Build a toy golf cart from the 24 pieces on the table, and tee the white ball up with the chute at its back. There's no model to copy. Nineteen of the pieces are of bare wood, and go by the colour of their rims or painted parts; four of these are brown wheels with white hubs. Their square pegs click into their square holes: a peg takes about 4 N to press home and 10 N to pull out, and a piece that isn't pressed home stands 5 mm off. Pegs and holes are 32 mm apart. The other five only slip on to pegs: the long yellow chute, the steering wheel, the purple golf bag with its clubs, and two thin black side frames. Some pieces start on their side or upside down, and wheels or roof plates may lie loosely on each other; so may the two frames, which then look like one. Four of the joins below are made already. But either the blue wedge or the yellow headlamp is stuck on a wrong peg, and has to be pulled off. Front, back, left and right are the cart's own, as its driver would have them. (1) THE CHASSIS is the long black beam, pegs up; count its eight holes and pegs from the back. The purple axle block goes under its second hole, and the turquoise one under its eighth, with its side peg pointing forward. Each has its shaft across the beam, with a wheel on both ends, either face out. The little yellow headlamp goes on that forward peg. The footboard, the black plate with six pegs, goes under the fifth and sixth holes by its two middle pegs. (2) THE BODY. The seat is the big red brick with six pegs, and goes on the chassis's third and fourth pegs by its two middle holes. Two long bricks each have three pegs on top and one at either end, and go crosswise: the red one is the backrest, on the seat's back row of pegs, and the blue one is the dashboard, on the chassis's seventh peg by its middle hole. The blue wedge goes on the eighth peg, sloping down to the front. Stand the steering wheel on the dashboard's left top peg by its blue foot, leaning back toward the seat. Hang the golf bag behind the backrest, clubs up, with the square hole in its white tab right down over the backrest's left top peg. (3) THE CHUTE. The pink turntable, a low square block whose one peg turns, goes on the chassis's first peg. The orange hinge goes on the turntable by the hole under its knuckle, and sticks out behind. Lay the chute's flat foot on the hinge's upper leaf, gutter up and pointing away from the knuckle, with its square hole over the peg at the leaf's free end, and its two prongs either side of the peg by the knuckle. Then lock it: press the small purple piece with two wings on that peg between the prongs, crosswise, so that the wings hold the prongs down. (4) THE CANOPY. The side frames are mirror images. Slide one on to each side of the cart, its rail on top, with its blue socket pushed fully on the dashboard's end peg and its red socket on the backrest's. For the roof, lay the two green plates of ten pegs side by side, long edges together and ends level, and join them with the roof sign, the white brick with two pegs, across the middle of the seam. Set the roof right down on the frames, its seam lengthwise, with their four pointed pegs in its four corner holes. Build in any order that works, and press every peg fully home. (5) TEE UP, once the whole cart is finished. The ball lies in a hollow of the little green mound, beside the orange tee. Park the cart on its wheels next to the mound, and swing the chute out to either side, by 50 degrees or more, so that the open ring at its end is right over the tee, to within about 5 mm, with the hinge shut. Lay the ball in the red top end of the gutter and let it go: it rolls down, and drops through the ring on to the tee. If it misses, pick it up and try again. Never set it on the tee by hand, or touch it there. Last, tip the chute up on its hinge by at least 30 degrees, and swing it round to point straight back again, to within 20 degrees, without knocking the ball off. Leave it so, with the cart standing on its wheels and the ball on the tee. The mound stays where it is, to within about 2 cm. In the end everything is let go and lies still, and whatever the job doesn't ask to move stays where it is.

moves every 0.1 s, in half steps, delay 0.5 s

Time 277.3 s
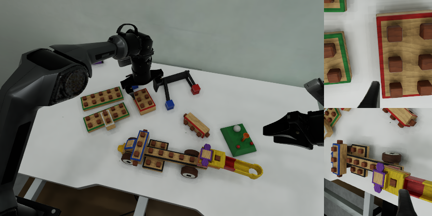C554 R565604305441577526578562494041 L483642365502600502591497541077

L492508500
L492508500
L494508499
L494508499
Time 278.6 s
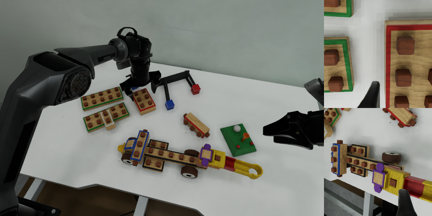C554 R565604305441577526578562494041 L482645366501600500589499545077

L500534502
L501524504
L503520505
L503518504
L503520504
L503520504
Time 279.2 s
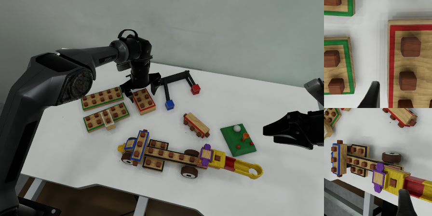C554 R565604305441577526578562494041 L481649366500600498589501545077

L501522504
L500522502
L500518502
L502510502
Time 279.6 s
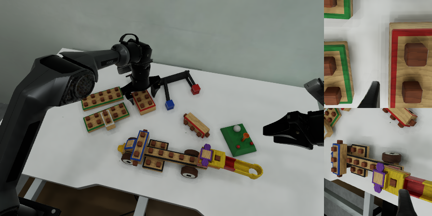C554 R565604305441577526578562494041 L482651366500600499589501545077

L502506502
L500504502
L500504502
hold
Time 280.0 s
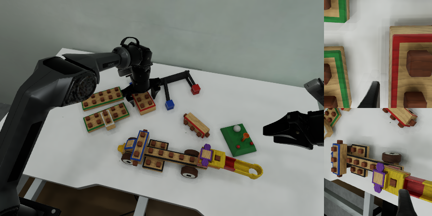C554 R565604305441577526578562494041 L482654366500600499589500545077

hold
hold
hold
hold
L500502498500500500460
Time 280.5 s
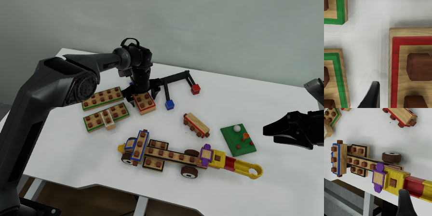C554 R565604305441577526578562494041 L482655366500600499589500545077

L500500498500500500460
L502500500500500500460
L500500500500500500460
L500500500500500500460
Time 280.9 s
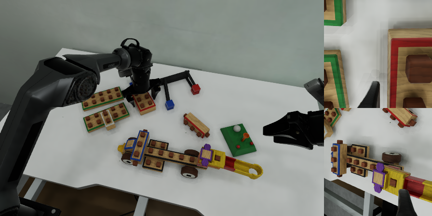C554 R565604305441577526578562494041 L482655366500600500589500545070

hold
hold
hold
hold
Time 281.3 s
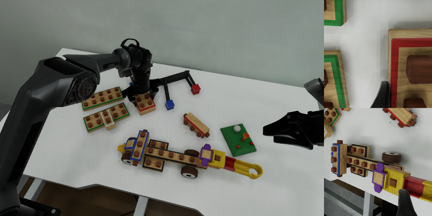C554 R565604305441577526578562494041 L482655366500600500589500545063

L500472498
L500444498
L507408484500504500490
L515376474502508500490
L527374452502516500490
L542386428502524500490
L546416417500528500490
L544438417500528500490
L540452426500526500490
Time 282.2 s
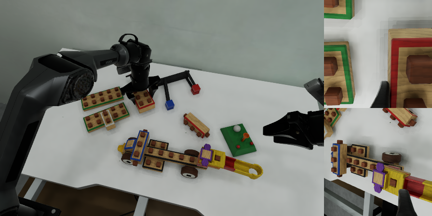C554 R565604305441577526578562494041 L482643364500600500590500544063

L538460427500524500490
L542462428502524498490
L542464428502524498490
L544470428504526497490
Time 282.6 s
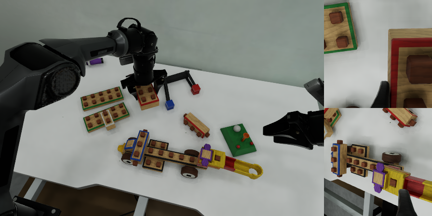C554 R565604305441577526578562494041 L488631353500600500595500532063

L546474425504526497490
L546478427504526497490
L546482427503526495490
L546486425503526495490
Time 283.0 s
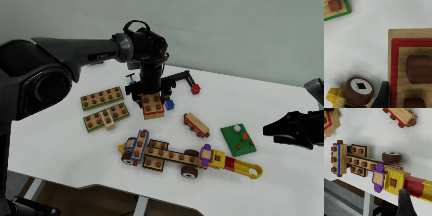C554 R565604305441577526578562494041 L494627339499600498598502518063

L544490428503526495490
L544498428503526495490
L543504430503524495490
L540506437501522496490
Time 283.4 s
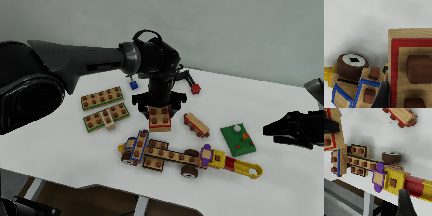C554 R565604305441577526578562494041 L500625328498600498600502505063

L532500455502516498490
L523508471502512498490
L516520480502508498490
L513526485502506498490
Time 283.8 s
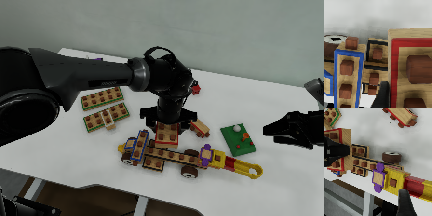C554 R565604305441577526578562494041 L507627314499600499599501490063

L510526488
L510520490
L511516492502504498490
L511514492
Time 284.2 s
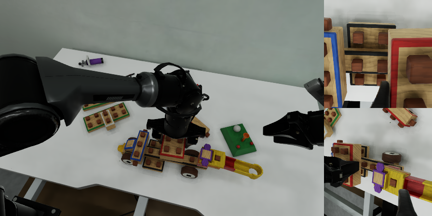C554 R565604305441577526578562494041 L510630310499600499599501484063

L509514492
L509514492
L509510492
L507504494
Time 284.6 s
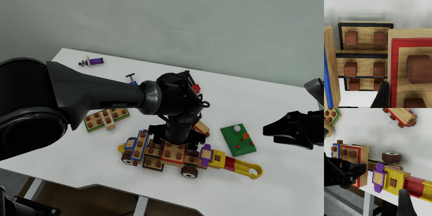C554 R565604305441577526578562494041 L510634308500600499598500482063

L507500494
L505498497
L505498497
L505498497
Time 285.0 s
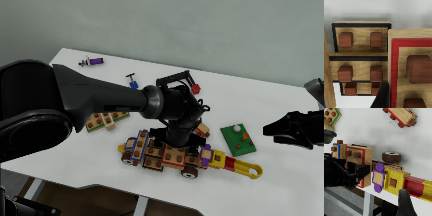C554 R565604305441577526578562494041 L511636308500600499598500481063

L505498497
L504498497
L504498499
hold
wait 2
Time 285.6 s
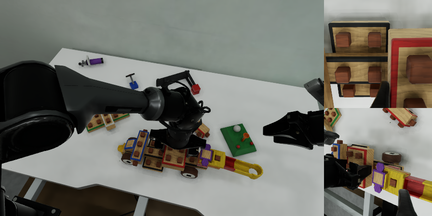C554 R565604305441577526578562494041 L511636307500600500598500481063

L504500499
L505502497
L505506497
L504508499
L502504502
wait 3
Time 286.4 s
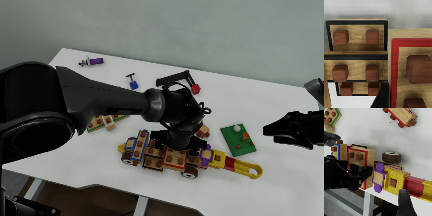C554 R565604305441577526578562494041 L511637306500600500598500481063

L500500502
L499500504
L499504504
L499506504
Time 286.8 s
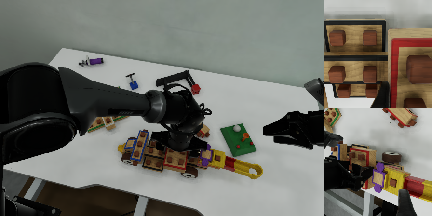C554 R565604305441577526578562494041 L512638306500600500598500481063

L499510504
L498512502
L498508502
L498508502
L498504502
L496504503
L496504503
L498502502
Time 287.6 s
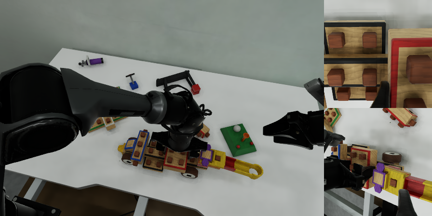C554 R565604305441577526578562494041 L512638307500600500598500480063

hold
L491522496497502505490
L485540489493502507490
L485536489495500507490
L481542488494500509490
L476550484492500512490
L476548484492500512490
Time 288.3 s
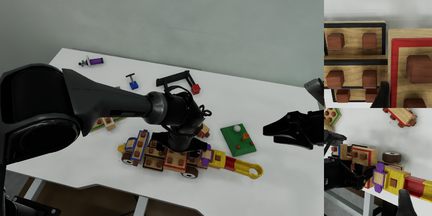C554 R565604305441577526578562494041 L512639307500600500598500480063

L476544484492500512490
L490514492497500505490
L504488499499500496490
L502492498
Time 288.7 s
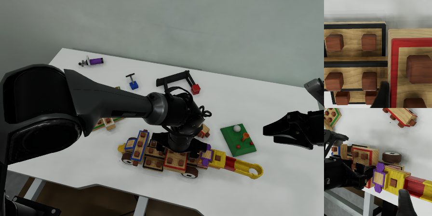C554 R565604305441577526578562494041 L512640307500600500598500480063

L502496498
L500496498
L500496498
L500496498
L500496498
L502496498
L502496498
L502496498
L502496500
L502496500
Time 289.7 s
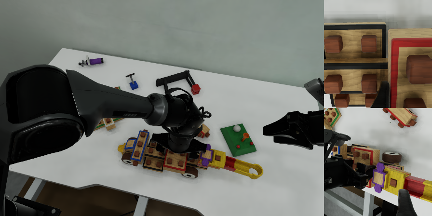C554 R565604305441577526578562494041 L512641307500600500598500480063

L502496500
hold
L502498500500498500514
L502498500500498500511
L502498500500500500508
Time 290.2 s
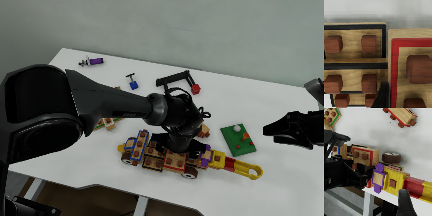C554 R565604305441577526578562494041 L511641306500600499598500479063

hold
hold
hold
hold
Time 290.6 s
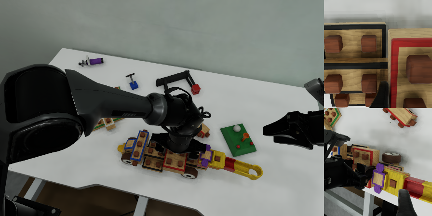C554 R565604305441577526578562494041 L512640306501600499598499479073

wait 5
R486508511501492494517 L498476500
R474514524503486487517 L498448500
R465522538504480481508 L490422502500498500500
R464528544506478478500 L485408505501496496500
R466530542506478478500 L481412506
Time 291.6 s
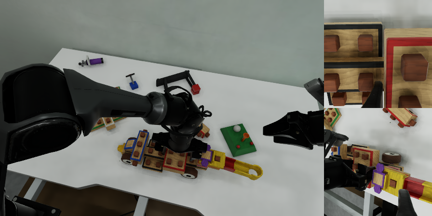C554 R565604305441577526578562494046 L512640306501600499598499480073

R466530542506478478500 L466422511498492492500
R466530544506478478500 L450432516495490487500
R468530543506480478500 L442440518495488485500
R466532544506480478500 L435452520494488483500
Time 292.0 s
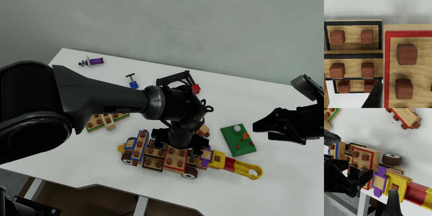C554 R559607310445581522583556505058 L512629307502600500598498480073

R464534544505480476500 L431460520494486481500
R466532544506480478500 L433464522496486478500
R466532544506478478500 L433468524495484476500
R465534546508478478500 L432472526495484475500
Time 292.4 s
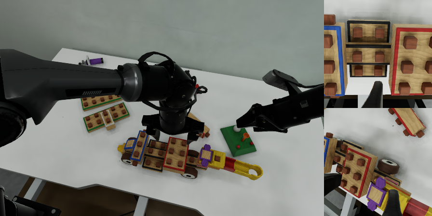C554 R553611316450585518587547516058 L505618311508600500599492486073

R465534546508478478500 L434476526497486474500
R465536546508478478500 L432478526497486474500
R465538546508478478500 L430480527497484474500
R464538544508480478500 L432482526497484476500
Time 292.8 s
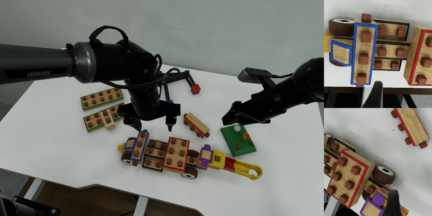C554 R546616322458590513588537530058 L492611315520598498598480498073

R462542544508480478500 L432484526499484474500
R463544546510478478500 L430486527499486474500
R465542546510478480500 L433486524497486474500
R463548546510478480500 L433488524497486474500
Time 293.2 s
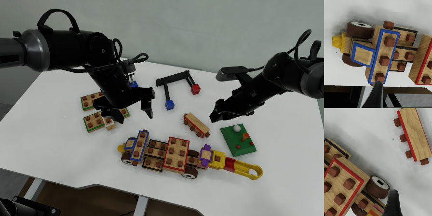C554 R541621328466593511587527541058 L481608320532595498595469507073

R463552546510478480500 L433490522495486475500
R464552544508480480500 L437490519495488476500
R474538534507486486500 L459494508496492482500
R480536524506490491500 L468500504497494484500
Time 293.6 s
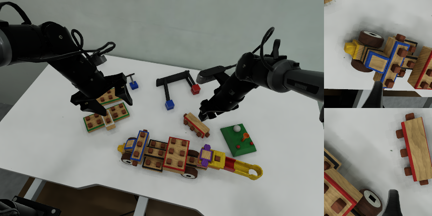C554 R535628334475596510583516553058 L468606327544590502588456518073

R486536519505494493500 L472504504495496485500
R488536519507494493500 L474504503495496485500
R487532517507494494500 L478504502495496487500
R487526517507494494500 L484502501496496489500
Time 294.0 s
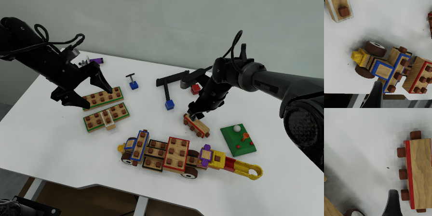C554 R529636340483598511578507562058 L457604332554584506580447527073

R489522517505496497500 L488502500496498491500
R489520517505496497500 L492502500496498491500
R491518514505496497500 L492500502498498490500
R489518515505496497500 L491498504498498490500
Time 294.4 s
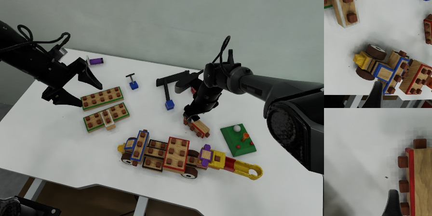C554 R528642341486599510576504565058 L451604333559580507575442531073

R490516512505496497500 L493498504498500490500
R492510512505498497500 L498498500498502492500
R492506510 L504498499
R492502510 L506498499
